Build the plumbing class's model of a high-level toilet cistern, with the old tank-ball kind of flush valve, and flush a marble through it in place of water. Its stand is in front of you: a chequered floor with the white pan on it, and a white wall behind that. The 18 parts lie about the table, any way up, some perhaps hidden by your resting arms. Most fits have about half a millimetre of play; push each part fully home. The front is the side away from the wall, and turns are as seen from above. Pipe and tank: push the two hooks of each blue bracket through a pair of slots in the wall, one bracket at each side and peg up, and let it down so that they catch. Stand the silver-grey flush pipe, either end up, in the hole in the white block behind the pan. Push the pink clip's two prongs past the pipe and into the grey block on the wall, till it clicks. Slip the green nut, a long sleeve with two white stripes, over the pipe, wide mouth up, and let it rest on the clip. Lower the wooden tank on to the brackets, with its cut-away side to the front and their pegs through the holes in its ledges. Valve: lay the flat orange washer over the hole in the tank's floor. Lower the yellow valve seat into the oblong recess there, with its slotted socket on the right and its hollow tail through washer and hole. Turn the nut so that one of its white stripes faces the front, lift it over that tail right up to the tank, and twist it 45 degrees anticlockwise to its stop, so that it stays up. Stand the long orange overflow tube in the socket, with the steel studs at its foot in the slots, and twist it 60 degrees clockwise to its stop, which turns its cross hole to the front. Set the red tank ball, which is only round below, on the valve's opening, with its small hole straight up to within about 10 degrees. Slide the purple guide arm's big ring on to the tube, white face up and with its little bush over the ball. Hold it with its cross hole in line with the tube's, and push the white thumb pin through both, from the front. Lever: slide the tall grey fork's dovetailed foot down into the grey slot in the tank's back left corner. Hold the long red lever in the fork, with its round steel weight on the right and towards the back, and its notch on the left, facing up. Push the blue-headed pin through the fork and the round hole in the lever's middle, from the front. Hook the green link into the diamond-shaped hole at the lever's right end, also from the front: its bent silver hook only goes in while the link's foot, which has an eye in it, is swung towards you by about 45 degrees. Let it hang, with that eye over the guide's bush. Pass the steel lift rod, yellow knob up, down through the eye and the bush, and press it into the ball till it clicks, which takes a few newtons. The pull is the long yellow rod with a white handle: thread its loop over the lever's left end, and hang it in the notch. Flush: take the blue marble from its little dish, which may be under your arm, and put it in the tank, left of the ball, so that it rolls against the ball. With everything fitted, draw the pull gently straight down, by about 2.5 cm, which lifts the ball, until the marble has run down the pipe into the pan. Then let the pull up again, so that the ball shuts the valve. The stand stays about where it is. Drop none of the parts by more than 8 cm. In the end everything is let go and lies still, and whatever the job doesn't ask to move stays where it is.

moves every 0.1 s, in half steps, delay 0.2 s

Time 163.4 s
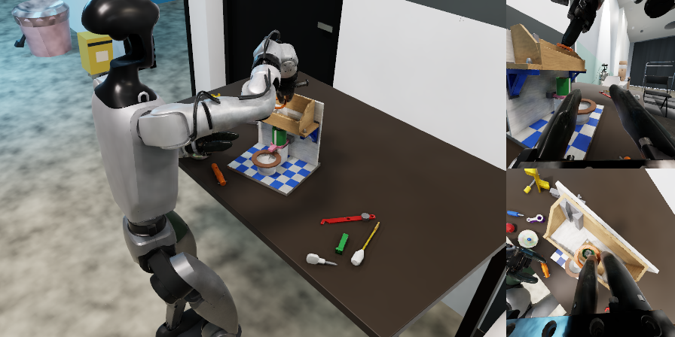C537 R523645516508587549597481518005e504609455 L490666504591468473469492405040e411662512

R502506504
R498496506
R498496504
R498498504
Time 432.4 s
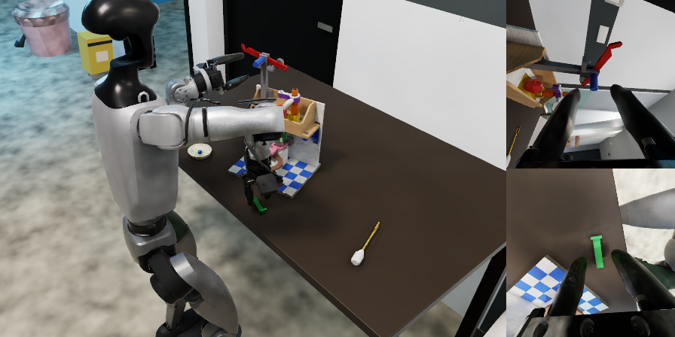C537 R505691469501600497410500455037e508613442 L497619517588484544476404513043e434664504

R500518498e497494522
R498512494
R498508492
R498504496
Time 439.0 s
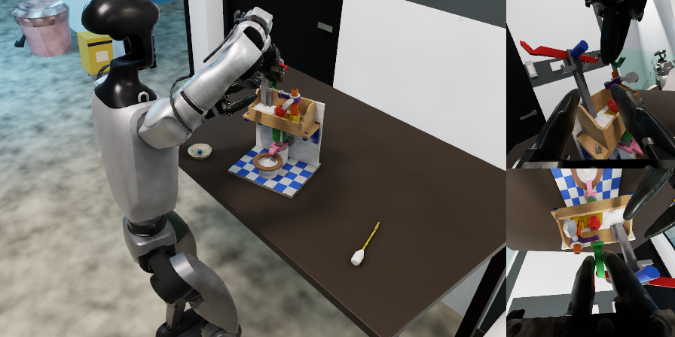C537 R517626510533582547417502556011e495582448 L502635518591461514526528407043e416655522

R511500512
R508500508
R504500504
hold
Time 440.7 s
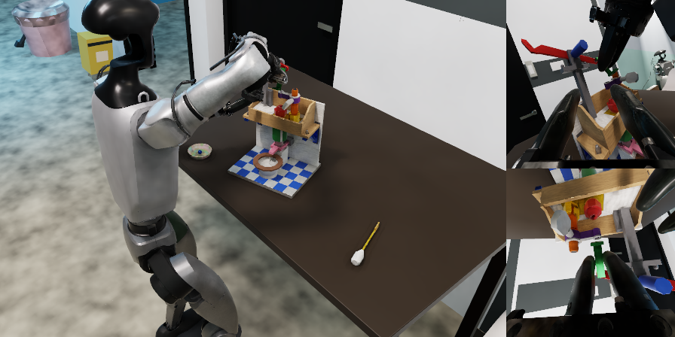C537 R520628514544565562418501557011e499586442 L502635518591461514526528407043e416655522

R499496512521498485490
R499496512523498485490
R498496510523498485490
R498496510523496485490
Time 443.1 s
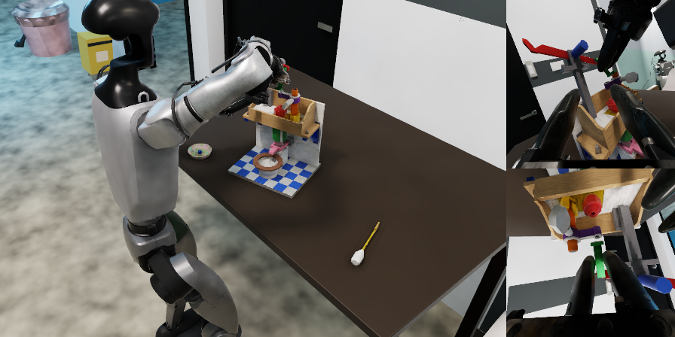C537 R521628514539563567414499551011e500587440 L502635518591461514526528407043e416655522

R498494500
R498496502
R500496502
R500496502
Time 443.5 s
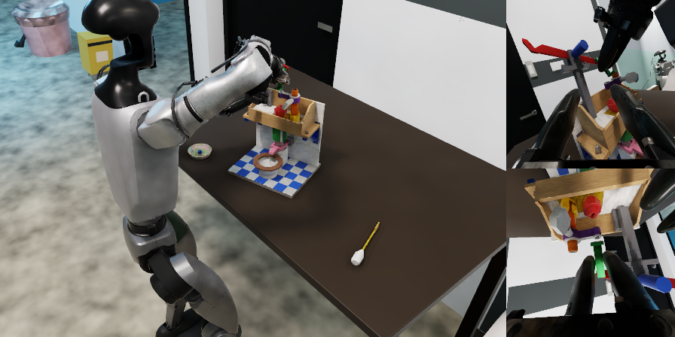C537 R521628514539564567414498551011e500586440 L502635518591461514526528407043e416655522

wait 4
R500498504504502496490
R502496506508504494490
R502500508512502489490
R504502508516502489490
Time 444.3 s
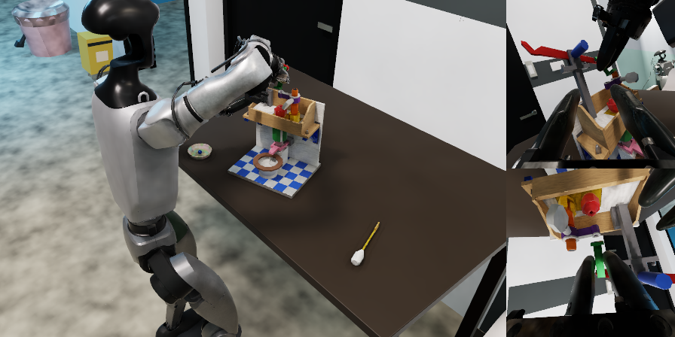C537 R520627515539562568414497552011e500587440 L502635518591461514526528407043e416655522

R504502508519500487490
R504500508521500485490
R502500508523500485490
R502500508523500485490
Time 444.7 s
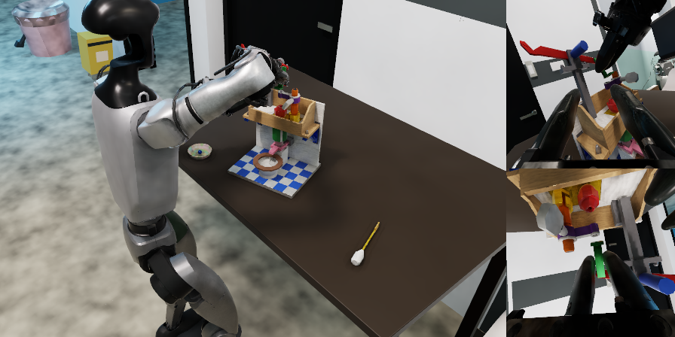C537 R521628516543553573415497553011e501589439 L502635518591461514526528407043e416655522

R502500506521500487490
R502500504517500487490
R502500504517500487490
R500500506517498487490
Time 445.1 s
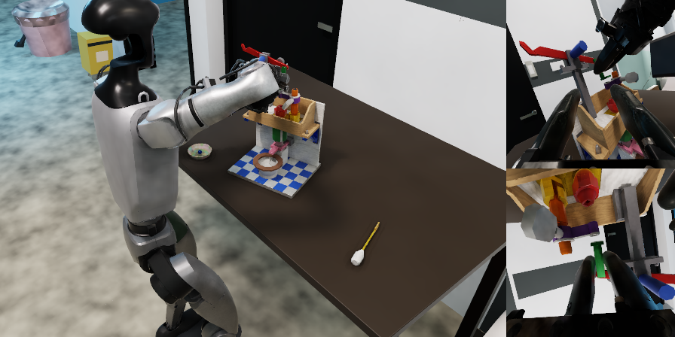C537 R522628517547540579415497553011e503593439 L502635518591461514526528407043e416655522

R498500504512498491490
R496500502504498494490
R496502500
R496504500
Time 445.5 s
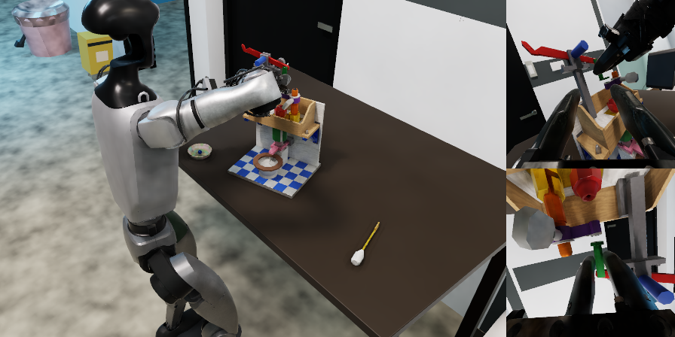C537 R523628518550530581415497553011e505595439 L502635518591461514526528407043e416655522

R494504500
R496504500
R496502500
hold
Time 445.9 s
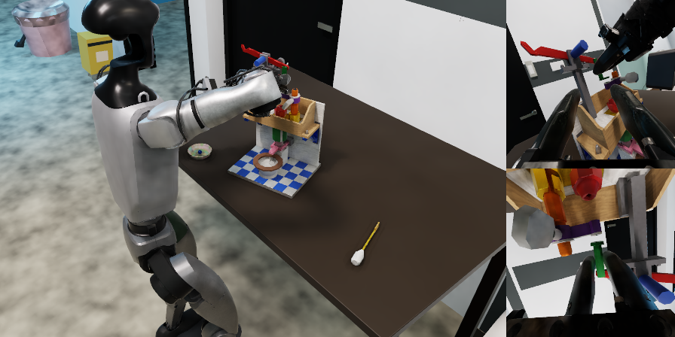C537 R522628518550530582415498553011e505596439 L502635518591461514526528407043e416655522

hold
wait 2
R500502500500500500520 L485484513488490495493
R500502500500500500520 L471468523473482487493
R500500500500500500515 L442462551455464486500
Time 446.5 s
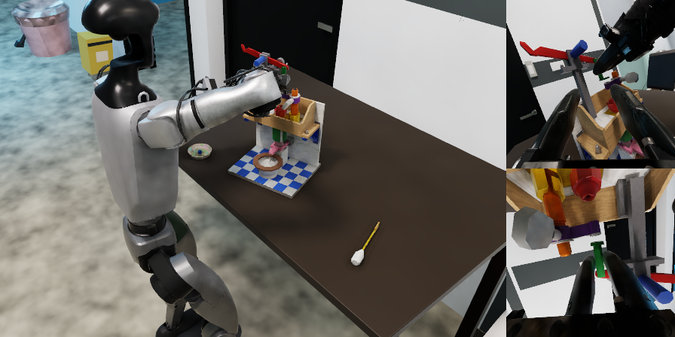C537 R522628518550530582415498552013e505596439 L502635518591460515527527408042e415655522

L423466572445450486500
R496498490 L416502586450440506500
R489494480 L420536588457438526500
R485488473 L440584581468448553500
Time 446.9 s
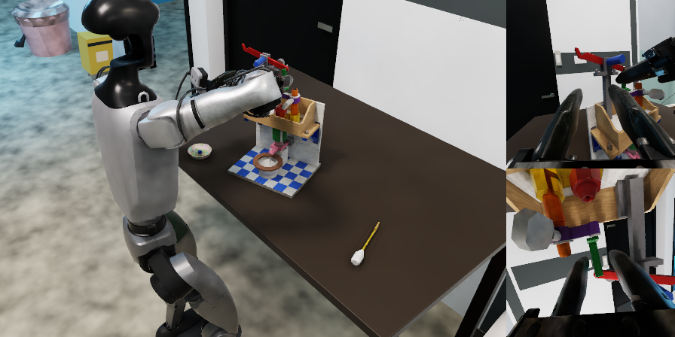C537 R522628518549530582415498552030e505595438 L492629528580461546550500413037e411657519

R483486469 L457614570477460569500
R481486469 L471638561480474581500
R479488469 L475648559480482585500
R485492481 L467652562474486583500
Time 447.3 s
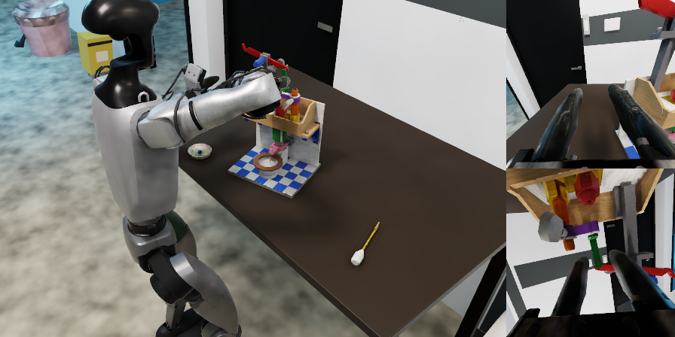C537 R519627513549530582415498552030e504594435 L481643542568495573573505432037e407656518

R492496490 L459648564470486579500
L441636571461482568500e505490512
L427626577453478560500e507488514
R502498498 L408598588443466535500
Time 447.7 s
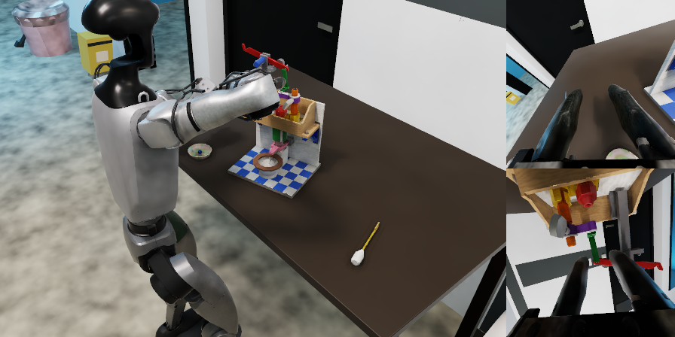C537 R517626510549530582415498552030e503593431 L476668552554537576571529436037e407653521

R504498498 L400572593437456515500
L412534582448452490500
L429512567461456478500
L462504546481472481500
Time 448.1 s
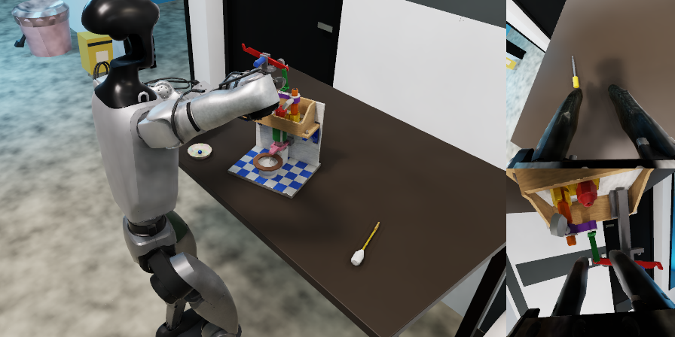C537 R517626510549530582415498552030e503593431 L461684567529569566579522442037e407651524

L483508533492486490500
L495506516
L494502510
L494500506
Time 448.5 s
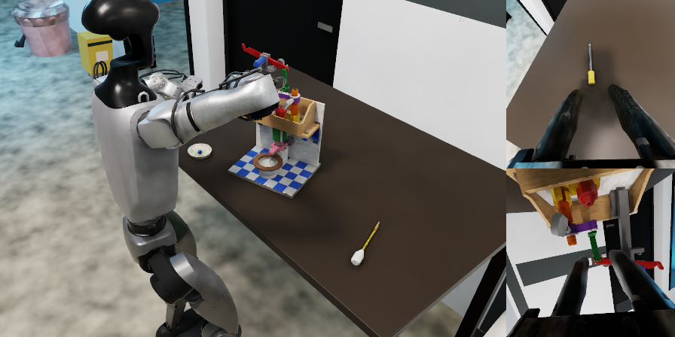C537 R517625510549530582415498552030e503593431 L455686574526575560588507453037e406649525

L494498506
L494498506
L494498506
L494498506
L496498504
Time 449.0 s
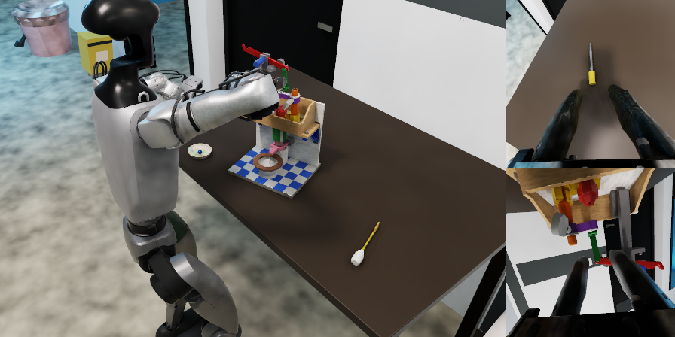C537 R517625510550530582415498552030e503593431 L455687574526576560588507453037e406649525

hold
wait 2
L502506510
L505510518
L507514524
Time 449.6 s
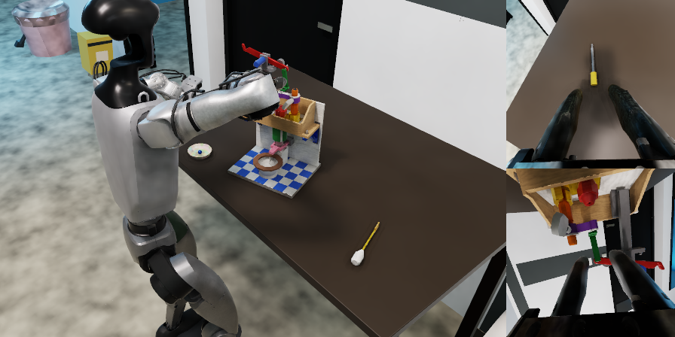C537 R517625510550530582415498552030e503593431 L454686575526575561588507454037e406649525

L505518524
L507524526
L507532526
L509532522
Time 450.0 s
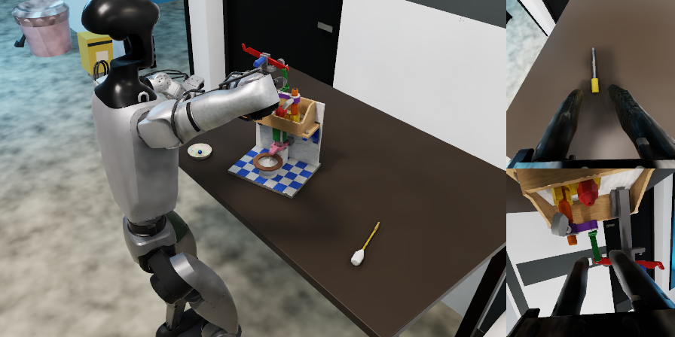C537 R517625510550530582415498552030e503593431 L456688579526575561588507454037e409648527

L507532516
L505522512
L504516508
L506510502
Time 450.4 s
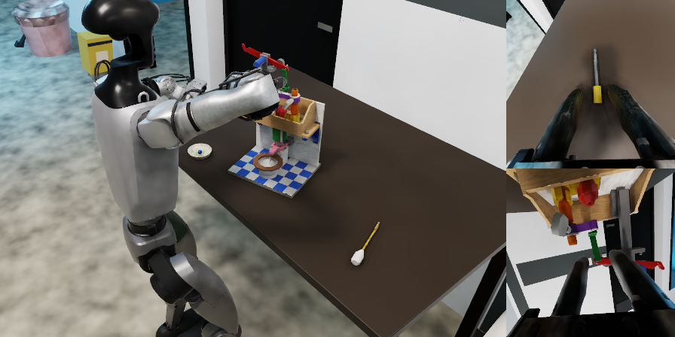C537 R517625510550530582415498552030e503593431 L457693583525575561588507454037e413648528

L506506498
L504502496
L506502498
L506502496
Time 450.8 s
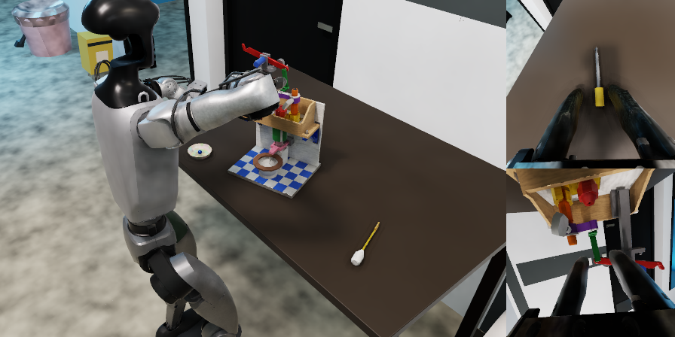C537 R517625510550530582415498552030e503593431 L457694584525575561588508454037e414648528

L504502498
L504500498
L504500498
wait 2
L502500500502500500463
L502500500502500500463
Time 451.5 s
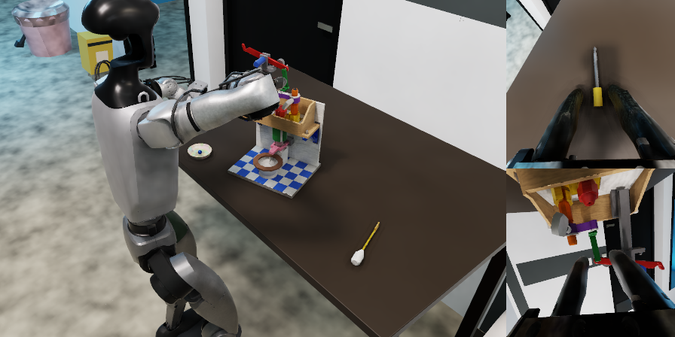C537 R517625510550530582415498552030e503593431 L457695584525575561588507454037e414648528

L500500500502500500479
L498500500500500500489
L498500500500500500489
L496500500500498500489
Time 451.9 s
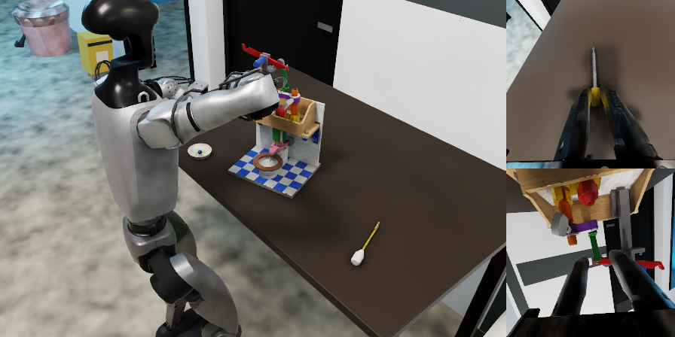C537 R517625510550530582415498552030e503593431 L458695584526575561588507453011e414649528

hold
hold
hold
hold
R508472508512508509510 L500488500
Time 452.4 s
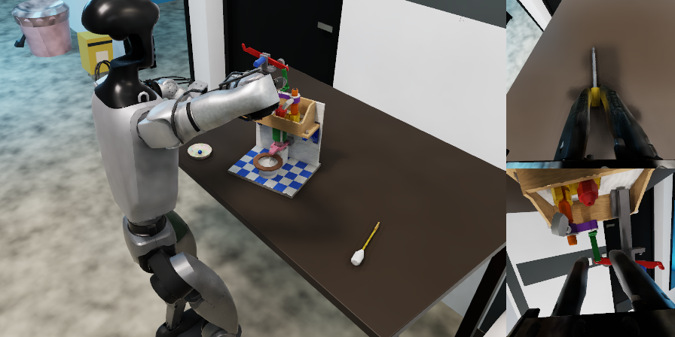C537 R517625510550530582415498552030e503593431 L458695584525575561588508454011e414649528

R519444513525518517510 L500476500
R537408516541532532506 L500454498
R549392514550540544500 L500436498
R558400503551542558500 L512424497506510496490
R560414493551540566500 L526420497512520491490
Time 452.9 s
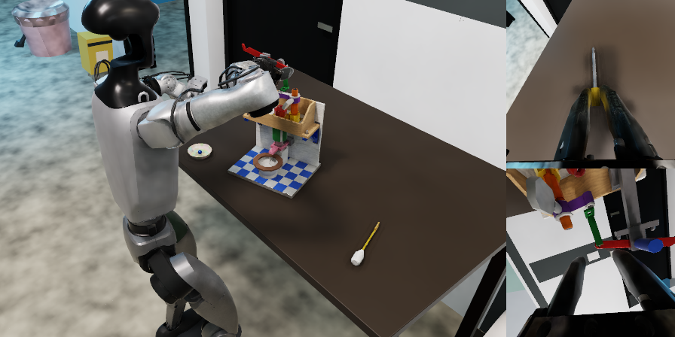C537 R522615511557523579424480561040e503592432 L457689584525574562589509455011e413647529

R555440488545536572500 L546398490521534487490
R551458486543532576500 L559380481527544485490
R541484486538526582500 L573370469531548481490
R535502486536522584500 L576372463533548480490
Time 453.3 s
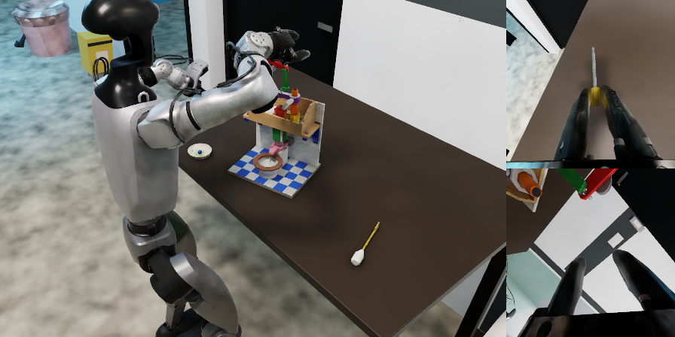C537 R533603510567527569457438566040e502591433 L462673584537566565582509444011e410642531

R524518491532514587500e512526503 L580370454533550480490
R514528495530510587500e514530505 L578370452535548480490
R500530502532504587500 L574376447535546480490
R492530504532500587500 L572380443535546480490
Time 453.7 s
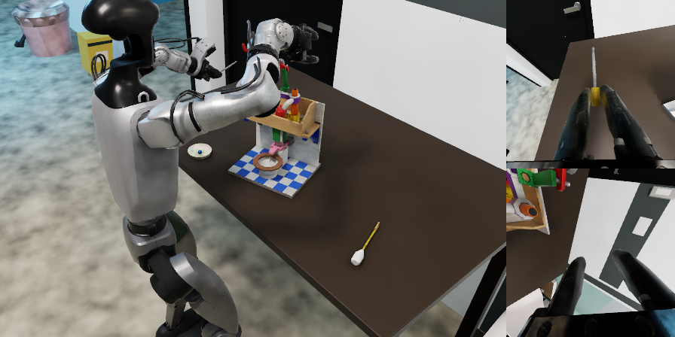C537 R540606507559547566505416555040e504594433 L476650577564548561563514423011e408635533

R486536507532496587500 L565380437535546480490
R480536507532494587500 L561380433535544480490
R474534507534492587500 L555384427537544480490
R472532507538492584500 L551386424539544482490
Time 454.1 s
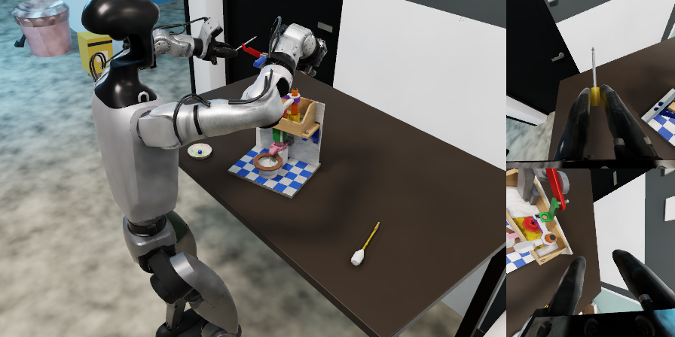C537 R541614506533560573551424540040e506600433 L490627566585526546540524412011e411630535

R472526503540492584500 L544390418541544484490
R474520501544492582500 L540392414543544484490
R478512495548494580500 L536400406545544486490
R483508489550496578500 L532404402550544488490
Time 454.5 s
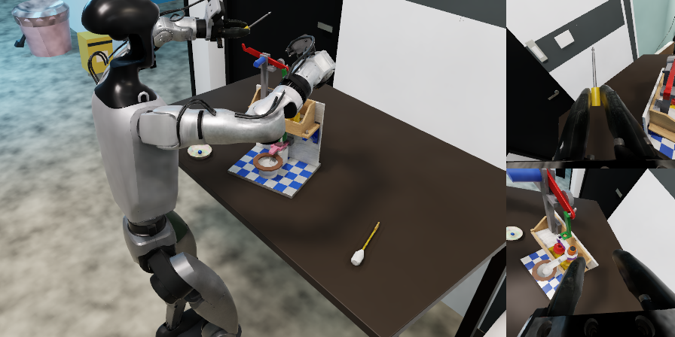C537 R538624505502554584584454528040e508609432 L499605551597507523518543412011e417624537

R489498486547498566500 L527414395556544493490
R495492484544500554500 L525424393562542497490
R497488486536502538500 L523444393570538503490
R499486488529502529500 L521462399574534507490
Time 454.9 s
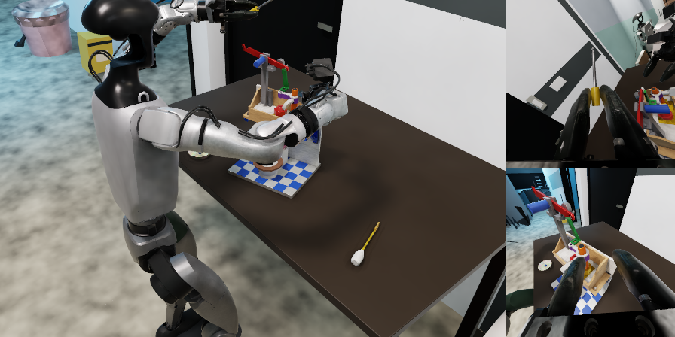C537 R537631502485529594598491519040e508619430 L504587530600496492497570429011e424616537

R496480496519500515500 L524486413577526513490
R496480502512498505500 L525500423579520514490
R494482504508496502500 L527518443581510518490
R494486502506498500500 L528528457581504522490
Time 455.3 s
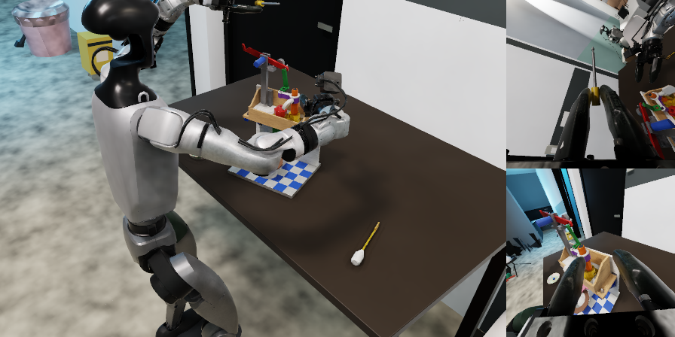C537 R538631499485515598599504515040e507624428 L507579509595508469482594471011e433606535

R492484504506498500500 L529538477581498524490
R492482504506496500500 L530542493581494526490
R498488502 L531548511581488526490
R500492500 L531548521579484528490
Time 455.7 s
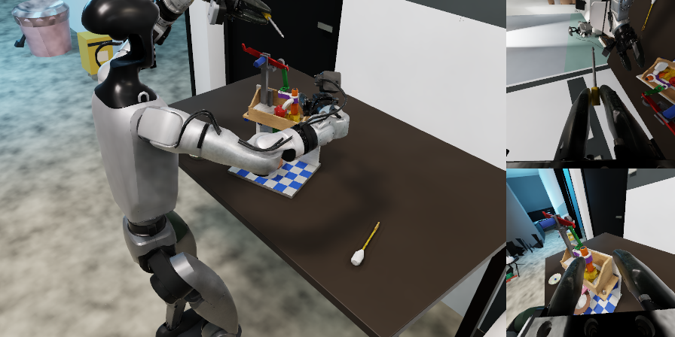C537 R537630500483513598599504517040e507624428 L511583499590535474470593522011e440597528

R496496502 L528550535579480528490
R496498502 L524548543579478528490
L520548553577478531490
L518546555577478531490
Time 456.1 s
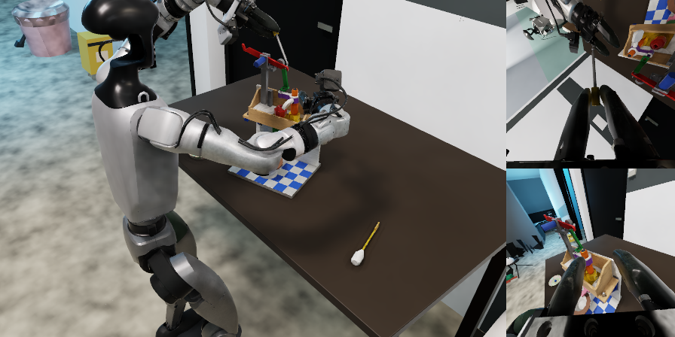C537 R537629500483512598599504517040e507624428 L515592500583556503454564561011e445590521

L515546559576478533490
L513546559574478533490
L508534550557482525490
L504524542545486520490
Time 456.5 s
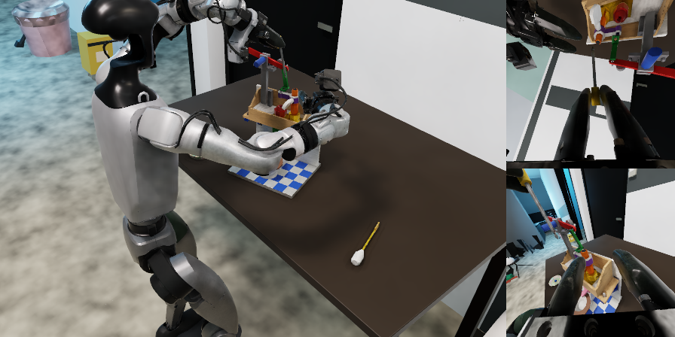C537 R537629500483511598598504517040e507624428 L518603507568562538439519577011e451588513

L503522532524490509490e503494484
L505528522512492501490e498494496
L503518516502494498490
L502506510
